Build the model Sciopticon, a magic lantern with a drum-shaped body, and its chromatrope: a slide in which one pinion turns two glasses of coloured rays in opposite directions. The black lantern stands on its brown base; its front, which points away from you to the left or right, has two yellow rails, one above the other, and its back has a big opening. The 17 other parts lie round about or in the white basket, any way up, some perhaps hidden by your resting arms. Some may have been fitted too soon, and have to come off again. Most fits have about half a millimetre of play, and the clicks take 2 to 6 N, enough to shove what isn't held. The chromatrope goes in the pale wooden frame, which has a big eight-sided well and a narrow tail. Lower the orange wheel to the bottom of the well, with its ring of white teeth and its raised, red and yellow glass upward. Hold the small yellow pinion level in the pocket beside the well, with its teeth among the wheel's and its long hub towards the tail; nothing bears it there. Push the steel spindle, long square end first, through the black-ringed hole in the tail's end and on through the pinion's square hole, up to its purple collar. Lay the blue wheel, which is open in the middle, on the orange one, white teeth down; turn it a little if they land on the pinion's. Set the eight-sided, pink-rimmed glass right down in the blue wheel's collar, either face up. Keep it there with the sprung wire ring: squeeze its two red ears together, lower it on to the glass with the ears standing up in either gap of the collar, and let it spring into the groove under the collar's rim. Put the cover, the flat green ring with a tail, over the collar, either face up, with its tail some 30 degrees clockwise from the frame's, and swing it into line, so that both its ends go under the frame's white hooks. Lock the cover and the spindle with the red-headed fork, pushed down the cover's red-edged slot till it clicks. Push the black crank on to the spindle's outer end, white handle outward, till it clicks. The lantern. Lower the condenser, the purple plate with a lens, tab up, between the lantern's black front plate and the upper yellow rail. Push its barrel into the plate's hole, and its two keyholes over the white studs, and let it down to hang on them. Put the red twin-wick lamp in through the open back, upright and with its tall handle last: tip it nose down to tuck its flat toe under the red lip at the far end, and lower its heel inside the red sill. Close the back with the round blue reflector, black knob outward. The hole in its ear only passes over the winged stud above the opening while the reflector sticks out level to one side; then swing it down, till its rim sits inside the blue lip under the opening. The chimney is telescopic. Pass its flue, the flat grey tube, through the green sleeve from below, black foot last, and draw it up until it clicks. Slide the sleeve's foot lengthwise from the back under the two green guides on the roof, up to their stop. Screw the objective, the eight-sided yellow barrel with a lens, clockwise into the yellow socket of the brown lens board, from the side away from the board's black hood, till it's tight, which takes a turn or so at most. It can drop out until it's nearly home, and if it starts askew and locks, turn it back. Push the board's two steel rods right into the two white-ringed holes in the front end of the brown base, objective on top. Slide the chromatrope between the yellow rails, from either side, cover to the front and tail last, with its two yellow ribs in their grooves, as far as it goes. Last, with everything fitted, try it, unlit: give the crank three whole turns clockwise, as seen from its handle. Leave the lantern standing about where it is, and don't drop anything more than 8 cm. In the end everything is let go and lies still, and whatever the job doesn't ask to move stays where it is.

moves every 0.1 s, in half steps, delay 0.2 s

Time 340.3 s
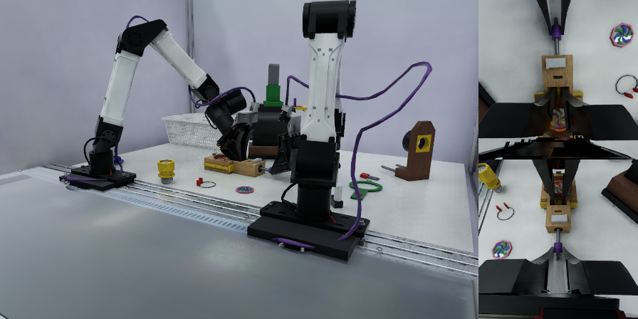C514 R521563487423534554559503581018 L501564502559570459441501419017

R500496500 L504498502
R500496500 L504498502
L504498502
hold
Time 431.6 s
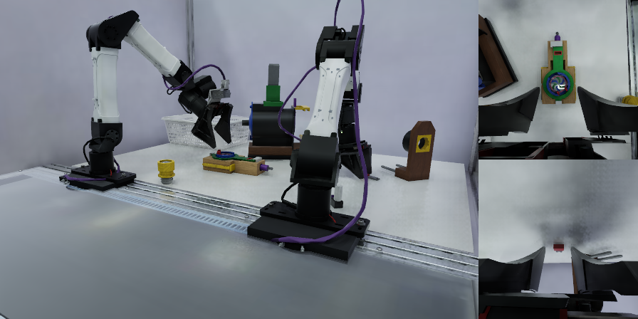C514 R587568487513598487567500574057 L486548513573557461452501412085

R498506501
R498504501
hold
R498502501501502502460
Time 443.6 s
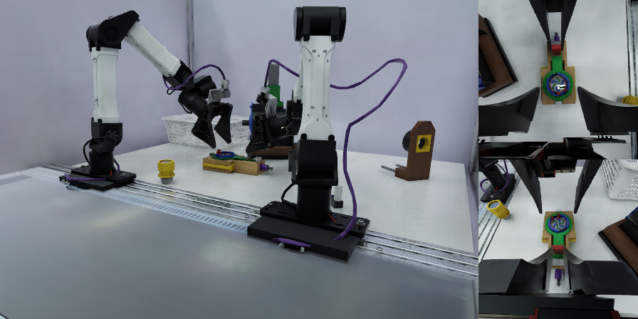C514 R504551503415527545548503588021 L486548513573557461452501412085

R503508494
R501506495
R501506495
R501502495
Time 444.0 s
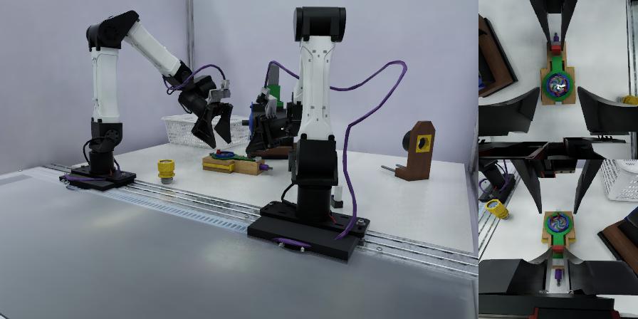C514 R504551503415526546548502588022 L486548513573557461452501412085

R501500495
R501500495
R500500496
R500500496
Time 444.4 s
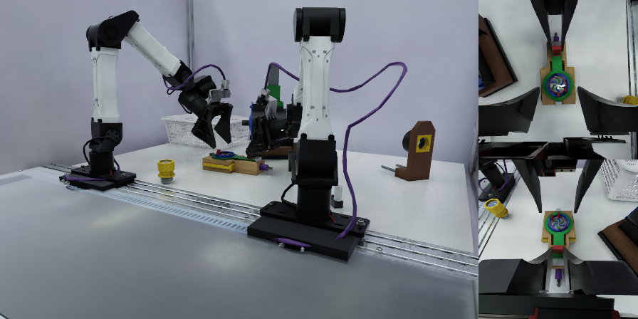C514 R504552503415526546548501588022 L486548513573557461452501412085

R500500496
R500500496
R500500496
R500500496
R500500496
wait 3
R500508496495500499490
R500516493493502500490
R501522490490502499490
R501528490489502497490
R503532489486502496490
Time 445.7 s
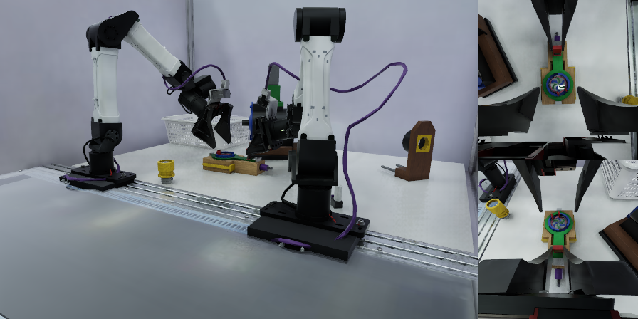C514 R504552502415526546548503588022 L486548513573557461452501412085

R503538489486504496490
R503544489485504495490
R504548491485504495490
R505552488483504494490
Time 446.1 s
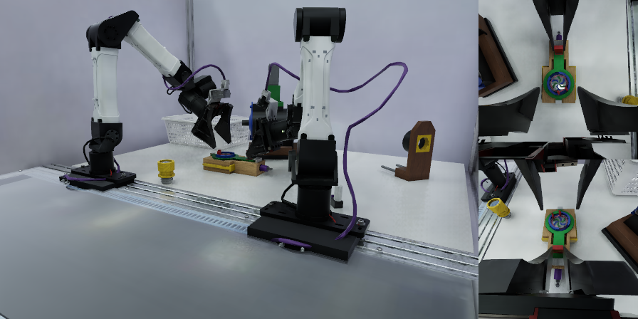C514 R504553501415527545548505588022 L486548513573557461452501412085

R506558487480506493490
R505558485480506493490
R505562485478506494490
R506568483475506494490
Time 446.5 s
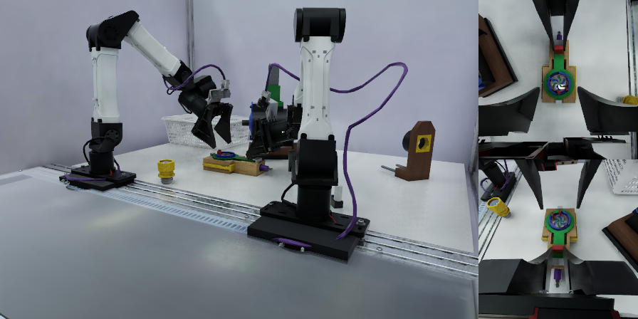C514 R504553501415527545548505588022 L486548513573557461452501412085

R506568483475506494490
R506568483475508494490
R506566483474508492490
R506566483476508491490
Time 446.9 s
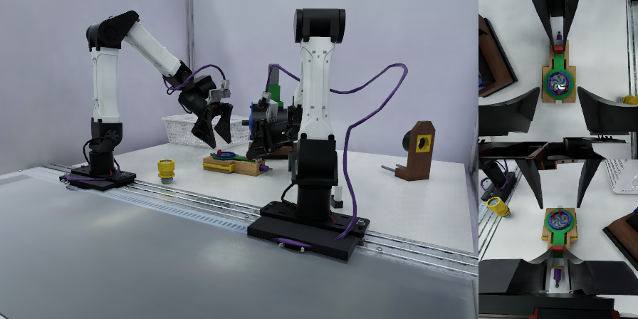C514 R504554501415527545548506588022 L486548513573557461452501412085

R506566483476508491490
R505566481474506492490
R505566481474508492490
R505564481474508492490
R505564481474508492490
R507564484477508493490
R509562488479508492490
R510562489481508491490
R511560491481510491490
R512566488478510490490
R512570486475512489490
R513576483472512489490
R515580482470512488490
R516584479470514488490
R515588477467514487490
R515586477467514487490
R515586477467514487490
R515586477467514487490
R515586477467514487490
R515586477467514487490
R515586477467514487490
R515586477467514487490
R515586477467514487490
R515582482471514487490
R514578489476512486490
R514576492477512485490
R512574493479512484490
R515572498481514483490
R520570502484516481490
R520570502484516481490
R520570502484516481490
R518572499483514482490
R516572495481514483490
R516572495481514483490
R517572497481514483490
R517572497481514483490
R517572497481514483490
R515572498481514483490
R515572498481514483490
R517570497481514483490
R517570497481514483490
R512552497486510488490
R508536498490506492490
R504518500495504496490
R500500500499500498490
R502504499497500499514
R502504499499500498513
R502504499499500498512
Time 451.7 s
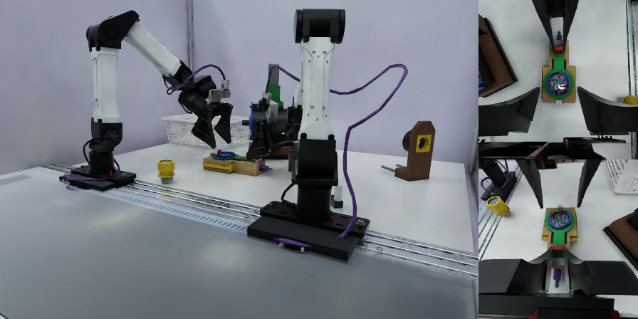C514 R504554501415527544547506588022 L486548513573557461452501412085

R500500504
R501500506
R501500506
R501500506
R525506495495506491500
R548512483489512486500
R562496463485510474500
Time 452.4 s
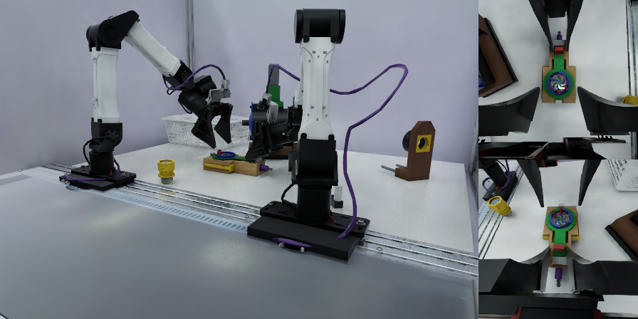C514 R504555501414527544547507588034 L486548513573557461452501412085

R568482450481510465500
R558468438479502457509
R544448437486492453509
R530452449491488461507
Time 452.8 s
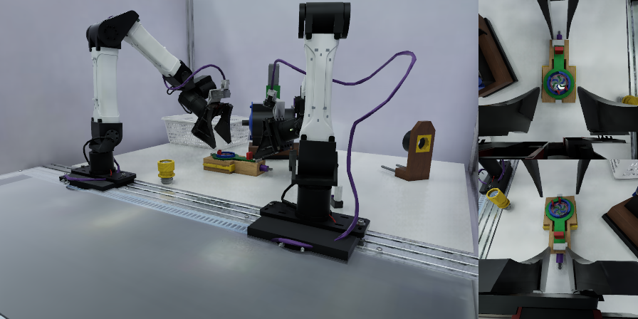C514 R512553495419538545551508585035 L486548513573557461452501412085

R532458439492486458507
R535464430487484454506
R530472445491486461500
R534462447494484459506
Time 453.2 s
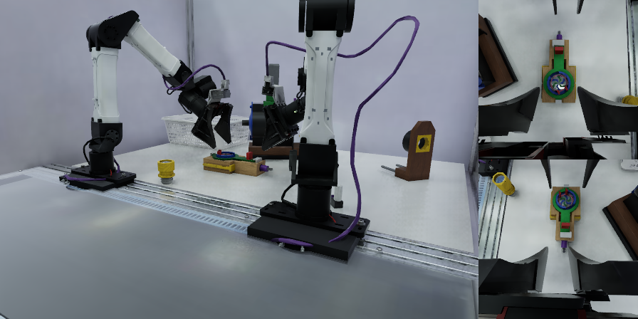C514 R516545488425554539548503588046 L486548513573557461452501412085

R537466441494484455506
R543464431491482450510 L520496491507500512478
R545460427493478446506 L537492480515500526478
R546464424492478444509 L554486473522500538461
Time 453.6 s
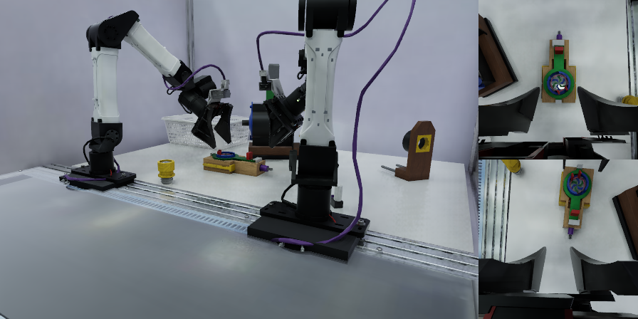C514 R521541479434568531542500591054 L486548513572557461452501412082

R546474421491476442506 L562484471525500543475
R545482420489476442510 L552496478527494549460
R549484422489476442506 L541506483525488555475
R552488427490478441509 L536508483526488556468
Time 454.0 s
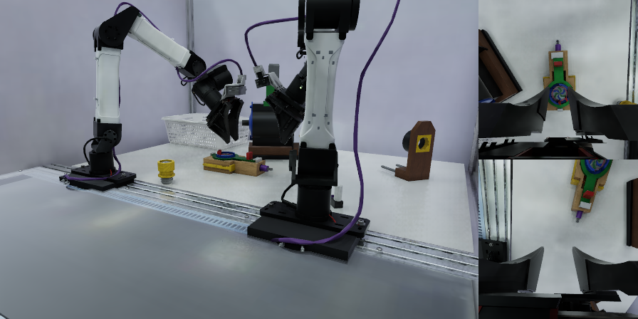C514 R526536468449583522533495594065 L495544507563569464448504415037

R554492426490478441506 L535504481528488555483
R556500425490478441510 L528506484529490553491
R555512421488478440506 L520510486527490549500
R557520420486478441506 L500532496520490537500
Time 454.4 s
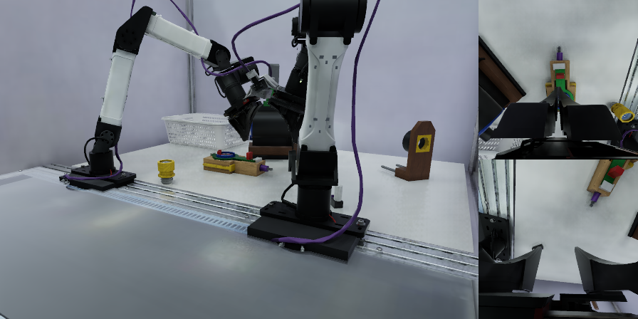C514 R531534459467593515523492597075 L504544503549583473447503415000

R559524423488478440500 L486548504514490527500
R561528427488480440500 L479542508508492518500
R561534431489480439500 L485530509507494512500
R558538440491482445500 L490524506505496509500
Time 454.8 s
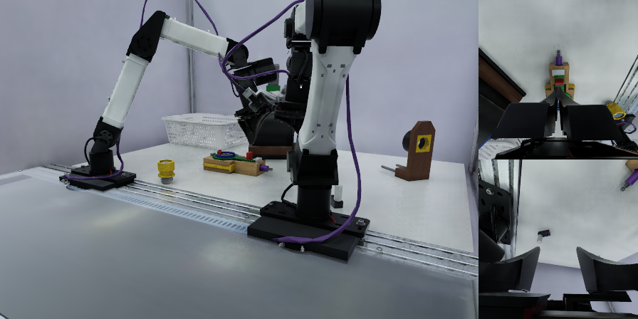C514 R538538445492599507509494599082 L508546500535592482448502414000

R551538453494486450500 L490522506505496509500
R541520478500494465500 L490522503502498508500
R528504497505498476500 L490520503502498508500
R521492511507502484500 L492518502502498508500
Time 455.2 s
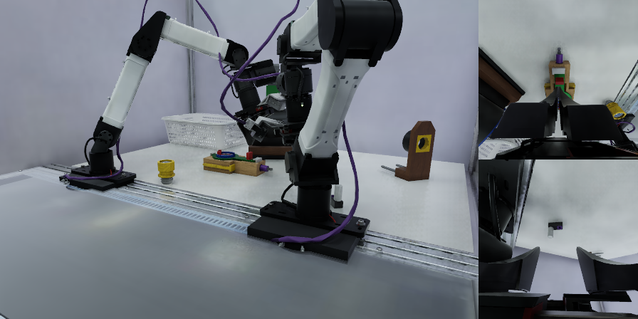C514 R543545434513599500497501600083 L508547500533593483449503414000

R514492512507502489500 L494514501
R512494512506502490500 L496506500
R512494512504500491500
R509496511505500492500
